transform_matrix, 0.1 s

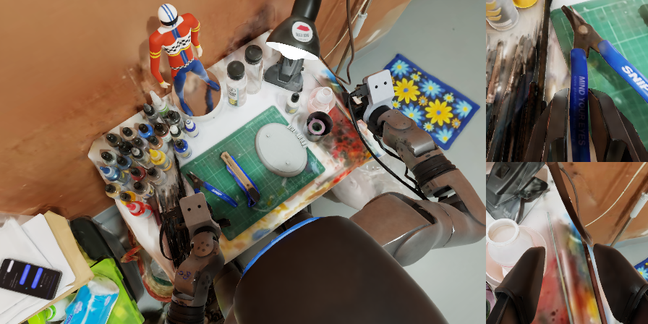R 219 -388 90, 84 -23 -50, -25 -97 3, 38. L 223 53 40, 66 -24 -71, -34 -94 1, 14. Camera 98 25 739, 20 -15 -97, -60 -80 0
right matrix: 0.488 -0.249 0.836 0.219 -0.095 -0.968 -0.233 -0.388 0.868 0.035 -0.496 0.090; gripper: 0.038
left matrix: 0.668 -0.335 0.665 0.223 -0.231 -0.942 -0.243 0.053 0.708 0.009 -0.706 0.040; gripper: 0.014

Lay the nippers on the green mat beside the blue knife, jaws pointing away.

right matrix: 0.588 -0.214 0.780 0.215 -0.114 -0.977 -0.181 -0.419 0.800 0.017 -0.599 0.077
left matrix: 0.679 -0.266 0.684 0.219 -0.180 -0.964 -0.195 0.039 0.712 0.009 -0.703 0.032; gripper: 0.000
